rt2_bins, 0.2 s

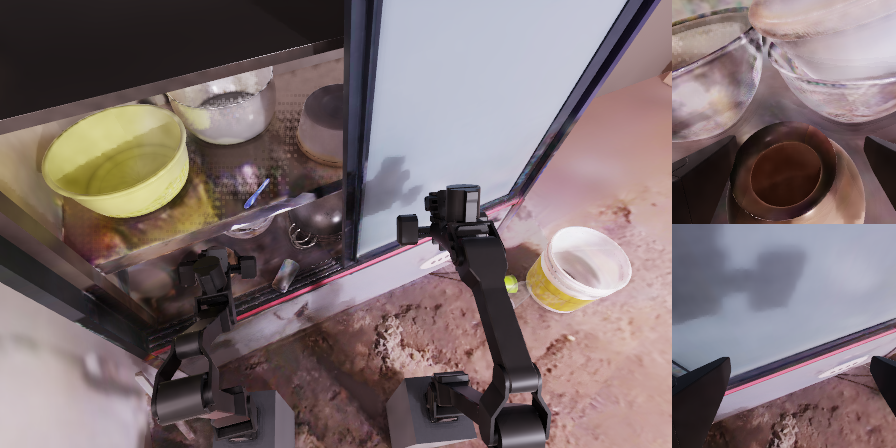R 349 -230 276, 75 1 -66, 0 -100 -1, 86. L 398 305 109, 90 22 -38, 15 -97 -21, 81. Camera -98 18 932, 57 -4 -82, -8 -100 -1

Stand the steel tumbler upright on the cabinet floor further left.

0 128 128 128 128 128 128 0 125 123 132 132 139 129 12
